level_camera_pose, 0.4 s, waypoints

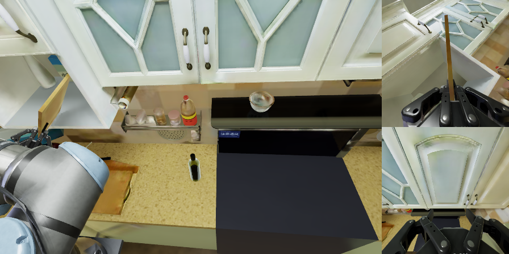R 560 98 321, 7 55 83, 100 0 -8, 87. L -600 502 486, 41 -38 83, 70 71 -2, 11. Camera 1292, -8 76 65, 99 11 0
R640525330507555583600500492087 L350626372541462583570571498011

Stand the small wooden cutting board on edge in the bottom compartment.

R640525330507555583600500492088 L369621395528458586590542492000
